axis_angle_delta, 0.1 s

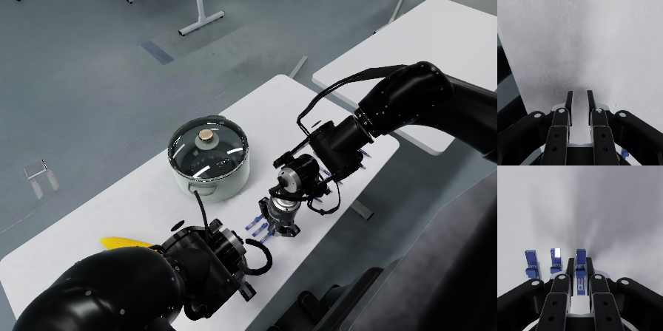R 320 -2 20, 0 15 -99, -100 -3 0, 14. L 283 162 43, 0 -8 -100, 100 2 0, 19. Camera 166 219 725, 43 -36 -83, -64 -77 0

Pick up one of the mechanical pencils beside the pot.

right position: 0.0 0.0 0.6; rotation: 0.00 1.00 -0.08 0.1; gripper: 2.2
left position: 0.0 0.0 0.0; gripper: 1.9
